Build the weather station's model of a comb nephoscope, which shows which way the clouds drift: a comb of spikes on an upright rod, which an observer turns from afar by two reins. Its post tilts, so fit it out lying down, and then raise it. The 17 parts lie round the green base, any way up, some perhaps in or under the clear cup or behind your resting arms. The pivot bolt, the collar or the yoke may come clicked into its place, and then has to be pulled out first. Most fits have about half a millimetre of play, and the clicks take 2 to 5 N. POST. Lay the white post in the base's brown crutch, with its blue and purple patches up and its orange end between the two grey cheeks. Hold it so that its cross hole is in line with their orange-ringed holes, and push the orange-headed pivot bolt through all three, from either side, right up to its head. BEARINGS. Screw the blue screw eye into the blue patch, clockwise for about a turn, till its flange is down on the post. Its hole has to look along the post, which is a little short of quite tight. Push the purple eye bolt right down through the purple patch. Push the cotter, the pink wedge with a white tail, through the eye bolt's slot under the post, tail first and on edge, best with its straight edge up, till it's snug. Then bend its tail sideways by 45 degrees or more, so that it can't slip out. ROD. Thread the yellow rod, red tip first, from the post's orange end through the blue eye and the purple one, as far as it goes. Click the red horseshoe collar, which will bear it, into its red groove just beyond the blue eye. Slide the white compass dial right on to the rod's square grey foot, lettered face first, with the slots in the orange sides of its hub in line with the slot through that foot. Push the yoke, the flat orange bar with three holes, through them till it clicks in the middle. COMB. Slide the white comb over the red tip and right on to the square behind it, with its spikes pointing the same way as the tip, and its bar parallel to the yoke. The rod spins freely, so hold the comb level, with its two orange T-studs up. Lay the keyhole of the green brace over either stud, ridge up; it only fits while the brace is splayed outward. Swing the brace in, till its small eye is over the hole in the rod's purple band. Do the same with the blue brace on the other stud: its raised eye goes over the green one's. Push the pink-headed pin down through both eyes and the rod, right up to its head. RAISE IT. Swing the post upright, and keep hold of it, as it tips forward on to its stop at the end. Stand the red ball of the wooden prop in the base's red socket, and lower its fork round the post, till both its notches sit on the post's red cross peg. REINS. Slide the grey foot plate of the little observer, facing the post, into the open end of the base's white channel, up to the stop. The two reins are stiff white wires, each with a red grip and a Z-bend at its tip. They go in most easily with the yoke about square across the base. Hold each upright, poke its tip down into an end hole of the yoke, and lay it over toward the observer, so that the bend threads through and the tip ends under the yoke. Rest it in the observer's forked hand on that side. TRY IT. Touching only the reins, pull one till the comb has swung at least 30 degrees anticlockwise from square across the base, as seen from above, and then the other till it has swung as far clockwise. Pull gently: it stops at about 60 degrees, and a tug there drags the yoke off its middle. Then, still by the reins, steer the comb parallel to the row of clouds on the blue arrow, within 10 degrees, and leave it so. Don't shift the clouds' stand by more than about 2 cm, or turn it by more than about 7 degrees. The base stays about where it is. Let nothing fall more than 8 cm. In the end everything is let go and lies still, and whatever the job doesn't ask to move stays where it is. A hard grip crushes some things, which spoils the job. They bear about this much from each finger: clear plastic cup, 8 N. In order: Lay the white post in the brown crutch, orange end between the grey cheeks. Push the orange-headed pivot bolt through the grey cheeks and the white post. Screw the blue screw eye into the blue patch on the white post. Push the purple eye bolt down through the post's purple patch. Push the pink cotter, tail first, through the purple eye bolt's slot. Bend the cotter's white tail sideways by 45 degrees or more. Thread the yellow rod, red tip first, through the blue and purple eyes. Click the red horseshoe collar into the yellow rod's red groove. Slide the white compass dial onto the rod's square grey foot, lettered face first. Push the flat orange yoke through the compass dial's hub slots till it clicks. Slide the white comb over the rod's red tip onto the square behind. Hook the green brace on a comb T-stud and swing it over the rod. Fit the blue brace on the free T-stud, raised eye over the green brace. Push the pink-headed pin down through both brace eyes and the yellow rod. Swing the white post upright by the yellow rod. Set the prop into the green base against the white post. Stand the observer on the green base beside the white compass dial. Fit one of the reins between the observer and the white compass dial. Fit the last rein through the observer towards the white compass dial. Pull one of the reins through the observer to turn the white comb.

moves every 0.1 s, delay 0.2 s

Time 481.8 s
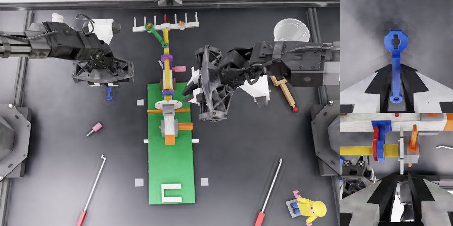C573 R503660307442581499504501400011 L456694326496600500600504499008

L505487503
L506491504
L507491504
L506492504
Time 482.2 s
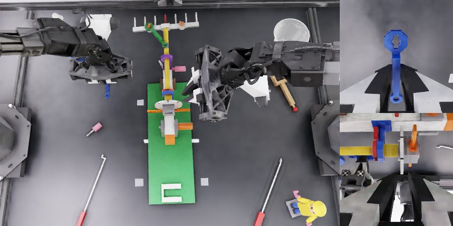C573 R503660307442581499504501400011 L456690326496600500600504499008

L504494503
L502496502
L501498501
hold
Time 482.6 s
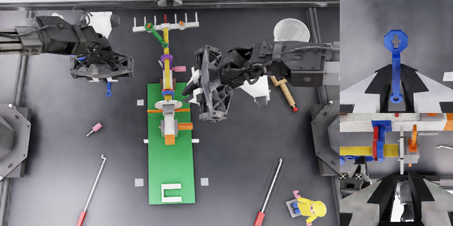C573 R503660307442581499504501400011 L457689327498600501600502499008

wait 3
L501507500
L500513501
L499516500
L497516498
